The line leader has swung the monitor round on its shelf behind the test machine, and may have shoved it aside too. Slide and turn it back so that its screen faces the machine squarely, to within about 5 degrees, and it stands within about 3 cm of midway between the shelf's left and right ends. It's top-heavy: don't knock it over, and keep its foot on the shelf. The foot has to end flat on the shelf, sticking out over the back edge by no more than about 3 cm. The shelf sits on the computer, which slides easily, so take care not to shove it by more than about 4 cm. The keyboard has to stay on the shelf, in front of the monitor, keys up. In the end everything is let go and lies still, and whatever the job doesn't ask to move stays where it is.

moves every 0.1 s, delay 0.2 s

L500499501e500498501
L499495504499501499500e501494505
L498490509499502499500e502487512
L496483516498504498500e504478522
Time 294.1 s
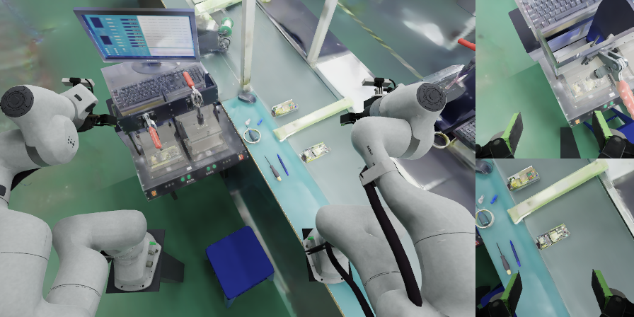C562 R604687387498589545600502502088e592638239 L385682381498588548600501503088e405639233

L495476524497506497500e505468533
L492471533496508496500e506459545
L489469541495509495500e506453557
L488467551495511494500e504450569
L486467560496512493500e500449579
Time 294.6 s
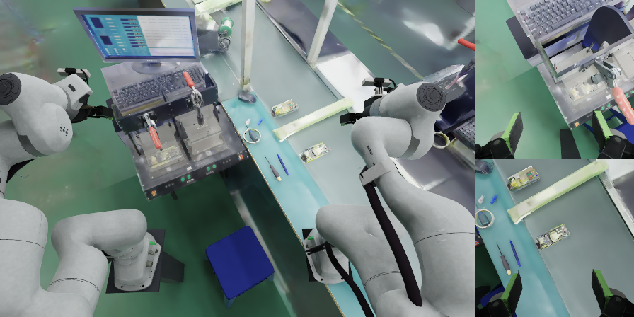C562 R604687387498589545600502502088e592638239 L384676387502588548600499498088e405634239

L484468568497514493500e496452588
L482470576498515493500e492456596
L479473583500517492500e486463602
L476477590502518492500e480471607
L472482594505518491500e473481610
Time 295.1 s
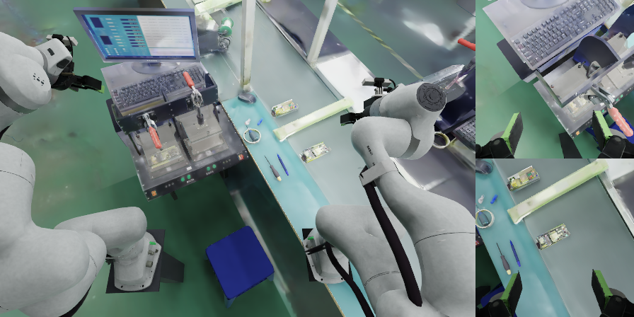C562 R604687387498589545600502502088e592638239 L378664407517587546598490483088e405619263

L468487597507519491500e467491611
L464493597509519491500e461503610
L460498596512519491500e455514607
L457503593515519491500e450524602
L454508588517519492500e447534595
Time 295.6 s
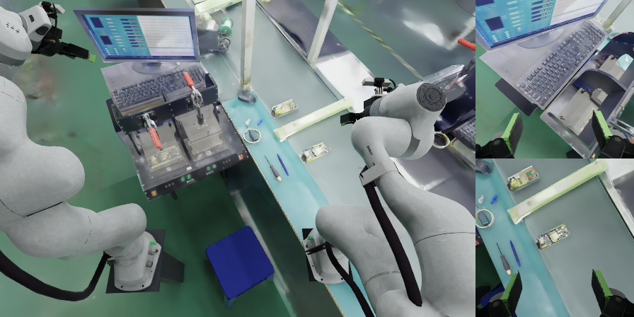C562 R604687387498589545600502502088e592638239 L367660439536580548591483462088e396613299

L452512582518518492500e445543587
L452514575520516493500e444550578
L452515567521515494500e445556568
L454516559522514495500e448559558
L457515550522512495500e451560549
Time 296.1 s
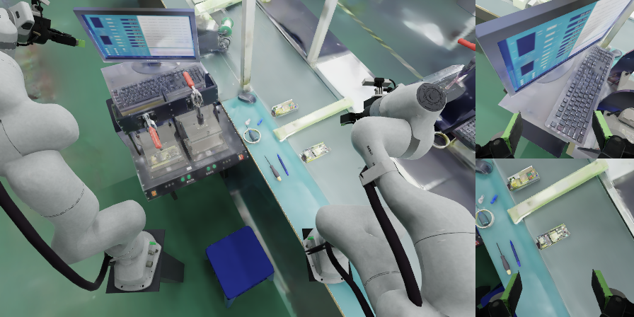C562 R604687387498589545600502502088e592638239 L349668468553565555579485441088e378624329

L459514542522511496500e455560541
L464513534520509496500e460557533
L469510527519508497500e466552526
L475506521516506498500e472545519
L481502515514505498500e478537514
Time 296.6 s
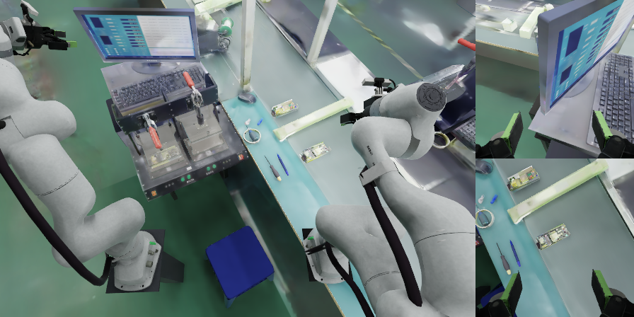C562 R604687387498589545600502502088e592638239 L333678483562548562572497430088e363642345

L488496511511504499500e484527509
L495492507508503499500e490518506
L499490504505503499500
L502489503504502499500
L502490502504502499500
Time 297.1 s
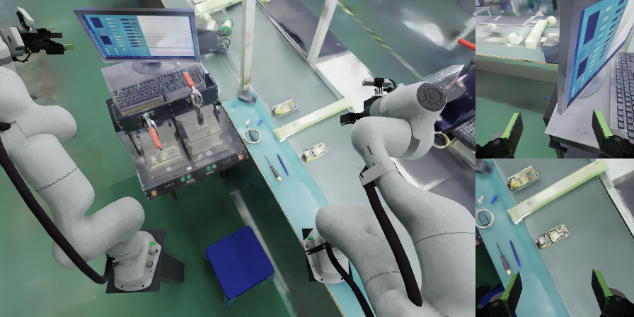C562 R604687387498589545600502502088e592638239 L326682487564541565569505428088e357652350

L502492502503502498500
L502493502503502498500
L501494501503502499500
L499497501
hold
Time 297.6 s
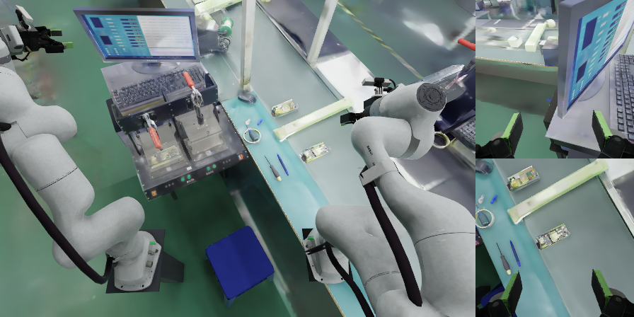C562 R604687387498589545600502502088e592638239 L327680488566539565568506427088e356653350

hold
hold
hold
hold
hold
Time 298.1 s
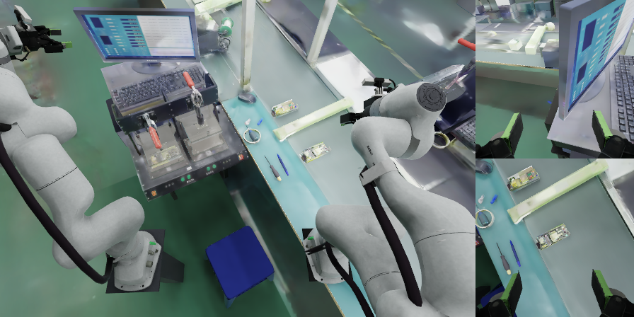C562 R604687387498589545600502502088e592638239 L326679488566538565568507427088e356655350

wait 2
L512504505500501500500
L524507509500503500500
L535512516499504500500
L540517519499505501500
L530515516499503501500
L524515516499502502500
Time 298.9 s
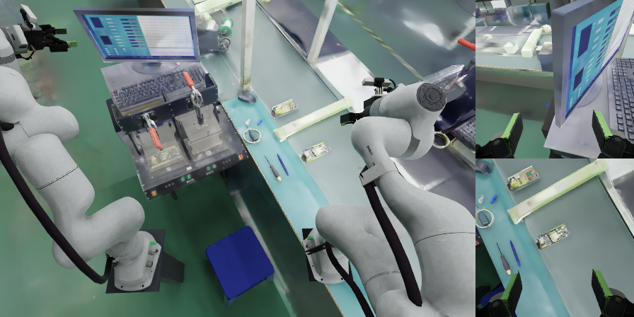C562 R604687387498589545600502502088e592638239 L333680490569537562565506424088e357655352

L517513516499501502500
L514512517500501503500
L511511516
L510511515499500503489
L508510514499499503489
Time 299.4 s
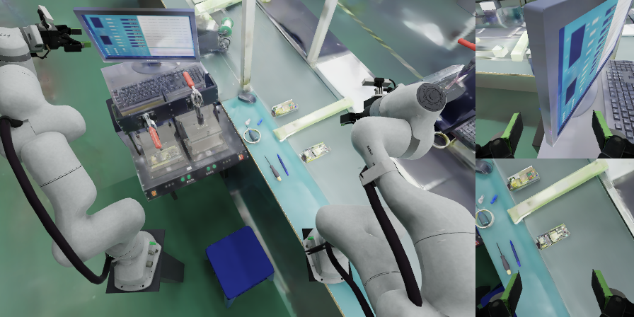C562 R604687387498589545600502502088e592638239 L343684495573536558561506421088e359658355

L506509513499498503489
L505509512499498503500
L505508512499497502500
L505508511499498502488
L505508512499498502488
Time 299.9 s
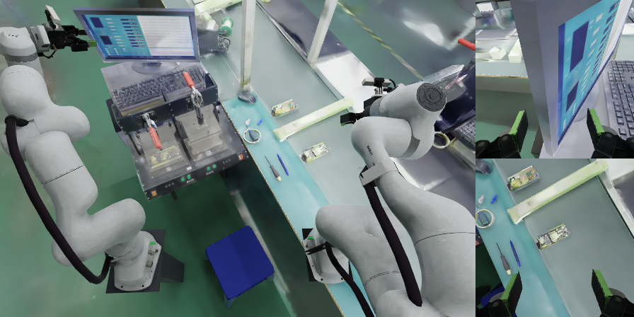C562 R604687387498589545600502502088e592638239 L347686498573536558560506420077e360661357

L504507510498498503488
L501506509498497503460
L500505508498497503460
L499504506498497502460
L499504505498497502460
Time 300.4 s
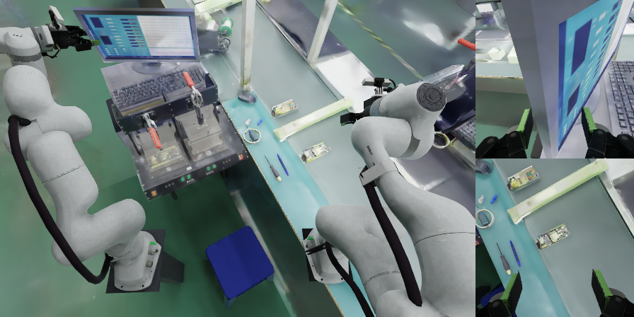C562 R604687387498589545600502502088e592638239 L349687499574536558559507420058e361662358

L501506504498498502464
L502507503497499502469
L502507503498499502469
L502506503498499502469
L502506503498499502490
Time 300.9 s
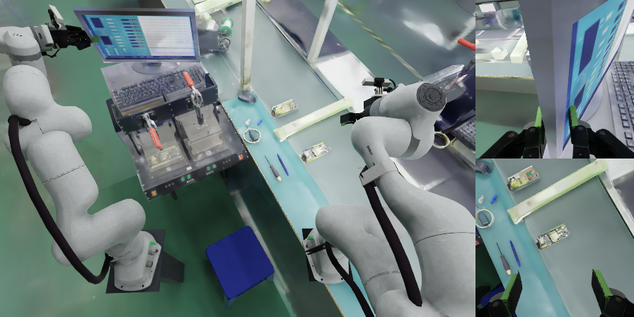C562 R604687387498589545600502502088e592638239 L348687500573536559560507421032e361662358

L502506503498499502490
L502506503498499502490
L502506503498499502490
L502506503
L502506503
L502506503
L502506503
L502506503
L502506503
L502506503
L502506503
L502506503
L502506503
L502506503
L502506503
L502506503
L501504498498498502490
L500501493498497502490
L501502487498497502490
L502502481498497502490
L504502475499497503490
L505502471499498503490
L506502468500498502490
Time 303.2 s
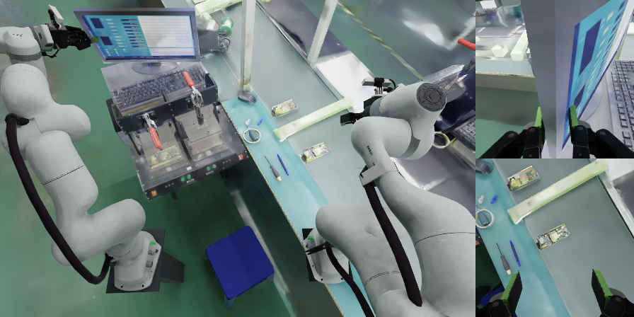C562 R604687387498589545600502502088e592638239 L348687499571537559562506422032e362658356

L507502466
L508502464500499501490
L510501464
L511501463500499501490
L512501464500499500473
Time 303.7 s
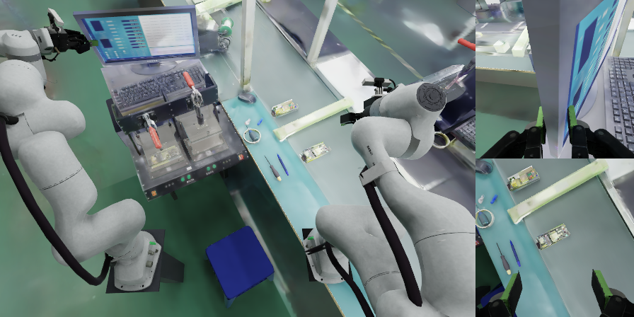C562 R604687387498589545600502502088e592638239 L349687493568540561564507424028e365647351

L514501464500499500474
L515501464501499500475
L516501465
L516501467
L516501469501500499490
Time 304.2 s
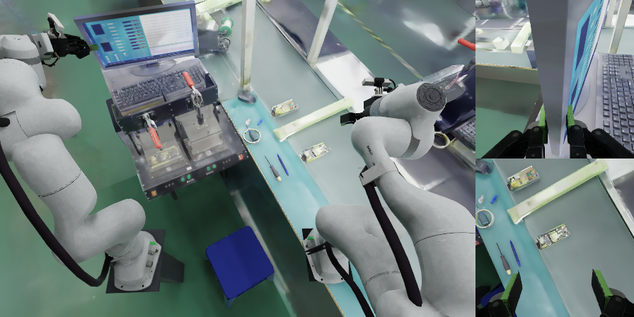C562 R604687387498589545600502502088e592638239 L350687486566542562566508425024e369638345

L516500472501499499490
L516500473501498498490
L515500476
L513500481501502498490
L511499485501504498490
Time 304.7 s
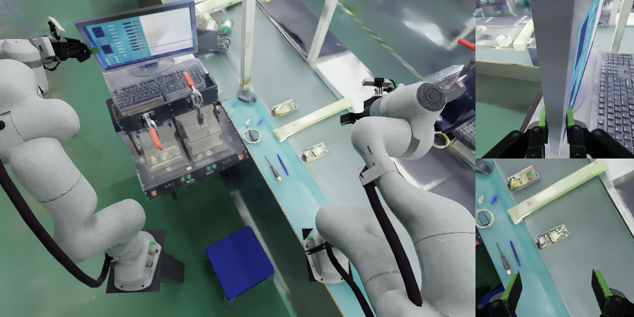C562 R604687387498589545600502502088e592638239 L351687481563542565568509428024e372633340

L510499488501506498490
L510499488501506498490
L510499488501506498490
L510499488501506498490
L510499488501506498490
L509499488500505498490
L509500489500504497490
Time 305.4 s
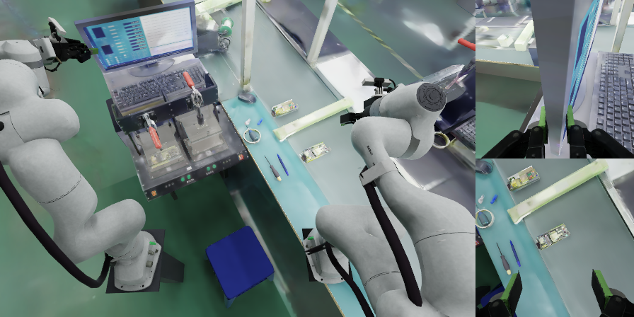C562 R604687387498589545600502502088e592638239 L352687481563542565568510428024e372631339

L508500490499504497490
L508500491499503497490
L507500492499503497490
L506500494499502498490
L506501495
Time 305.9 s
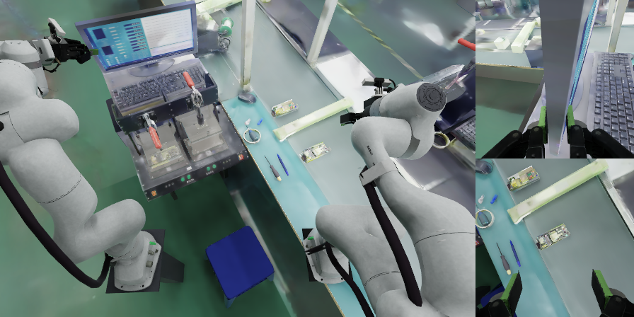C562 R604687387498589545600502502088e592638239 L353687479565542564566510426025e372631339

L506501495
L505501496
L505501497
L505501497
L505501497
L505500497
L505501497
L505500497
L505501497
L505501497
L505501497
L504501498499498498490
L503501498500496498490
L501501500500494498490
L499501501500492498490
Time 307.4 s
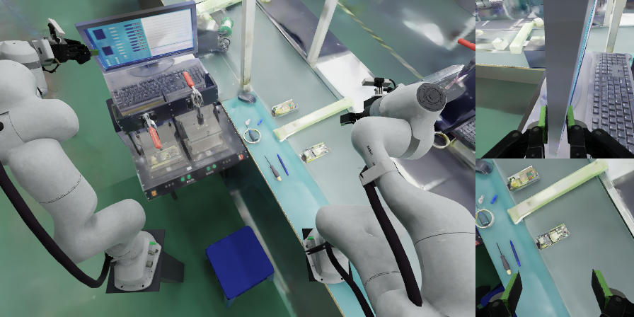C562 R604687387498589545600502502088e592638239 L353687479566541563566509425025e372631339

L498501503500492499490
L497501504500492500490
L497500504500493500490
L497500504500493501490
L497500504500493501490
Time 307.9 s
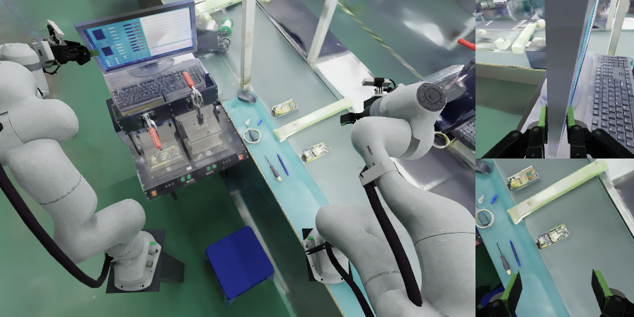C562 R604687387498589545600502502088e592638239 L352687478565540565568508427025e372631338

L497500504500494501490
L497500505500494501490
L497500505500494502490
L497501505500495502490
L496501505500496502490
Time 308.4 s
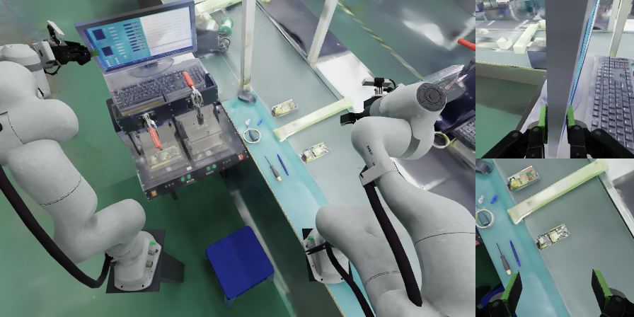C562 R604687387498589545600502502088e592638239 L353687478564539566570507429025e373630337

L495502504
L496502503
L496502503
L496502503
L497501502
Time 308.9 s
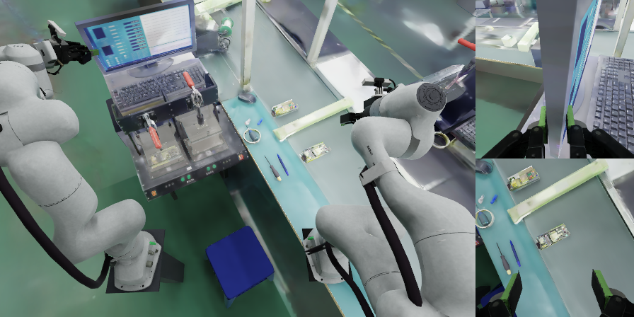C562 R604687387498589545600502502088e592638239 L353687479561540568572507431024e374629336

L497501502
L497501502
L497501502
L499500501501501501528
L501500500501501501528
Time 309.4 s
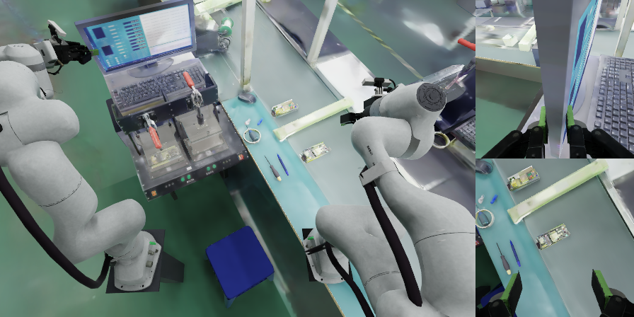C562 R604687387498589545600502502088e592638239 L352687479561540569573507432024e374629337

L497498497501501501540
L492495496500500500540
L479486491500500500540
L469480486500500500531
L471480486500500500519
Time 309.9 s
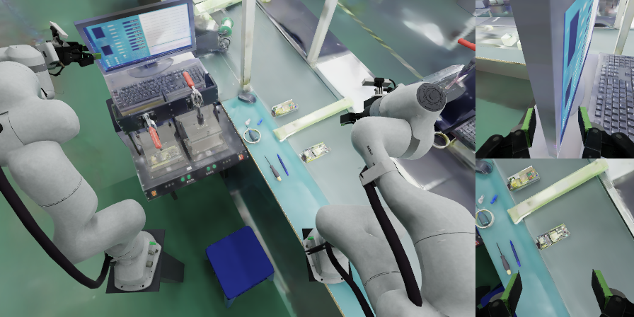C562 R604687387498589545600502502088e592638239 L353689479561541568572508431063e374629336

L473478482500501499507
L477478481
L480478480
L483478481
L486479480499503500500
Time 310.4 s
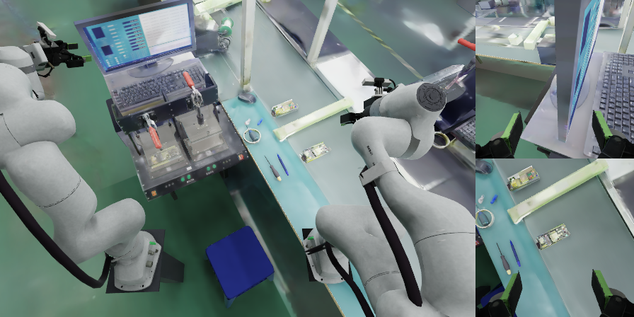C562 R604687387498589545600502502088e592638239 L344686475559540570574509433088e372629335

L489481481499503500500
L490482481499503500500
L491483482
L492483482
L492483482
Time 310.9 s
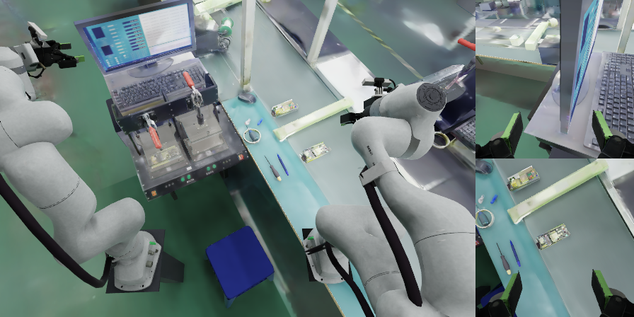C562 R604687387498589545600502502088e592638239 L340683472560539570573509433088e371628334

L493483482
L494485484
L496486485
L497487487
L498488487
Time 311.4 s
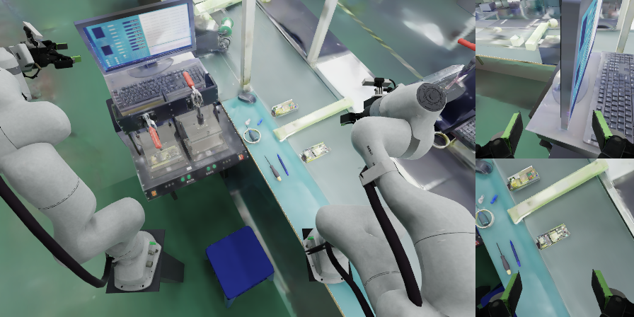C562 R604687387498589545600502502088e592638239 L338682470560539570573509433088e371628333

L498488487
L498488487
L497488489
L498491493
L499496497
hold
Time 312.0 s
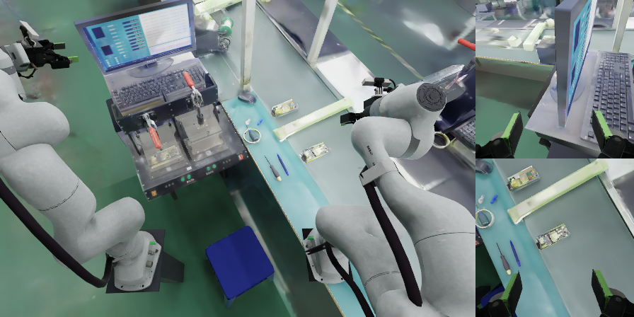C562 R604687387498589545600502502088e592638239 L337679467561540569572509431088e371627332

L501502502
L501502503
L501502503
L501502503
L501502503
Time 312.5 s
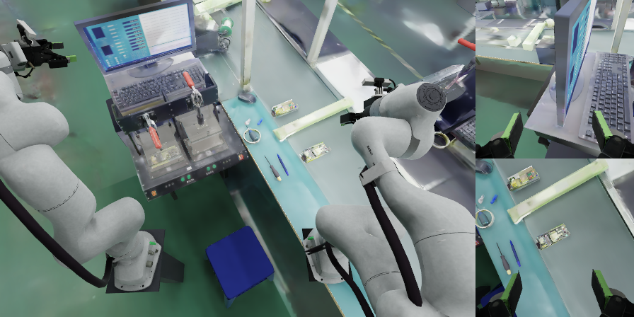C562 R604687387498589545600502502088e592638239 L337678466561540568572508431088e371627331

L500502503
L500502502
L499502502
L499502502
L499502502
L499501502
L499500502
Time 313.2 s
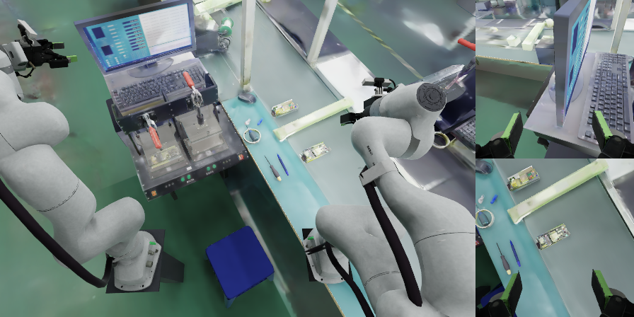C562 R604687387498589545600502502088e592638239 L337679467561540568572508431088e371627331

L499500502
L498499502
L498499502
L499499501
L499500501
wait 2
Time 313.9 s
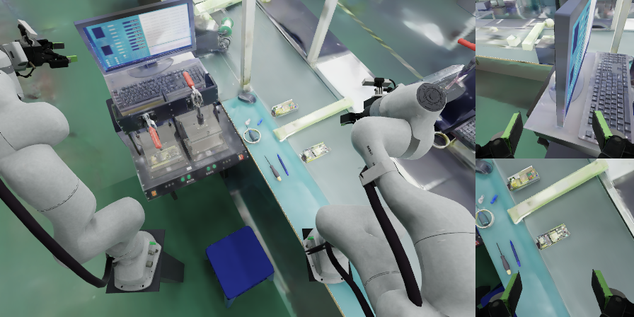C562 R604687387498589545600502502088e592638239 L337679467561540568572508431088e371627331

hold
hold
hold
hold
hold
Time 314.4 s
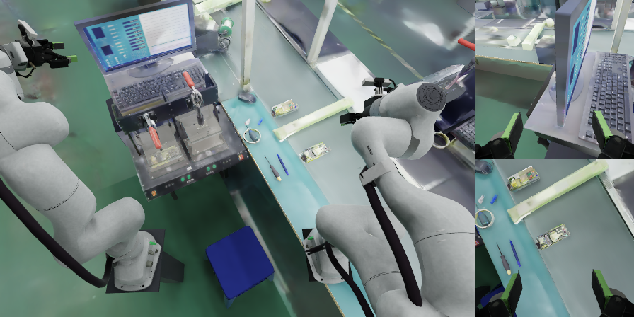C562 R604687387498589545600502502088e592638239 L337679467561540568572508431088e371627331

hold
hold
hold
hold
hold
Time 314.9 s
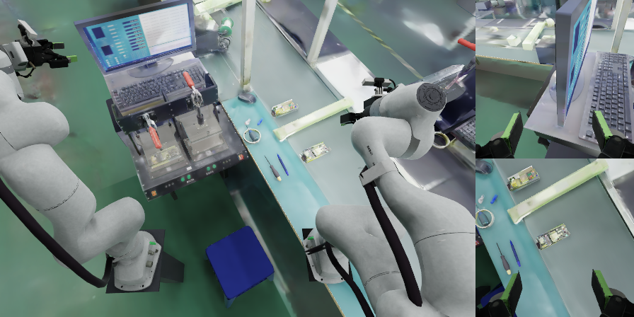C562 R604687387498589545600502502088e592638239 L337679467561540568572508431088e371627331

done
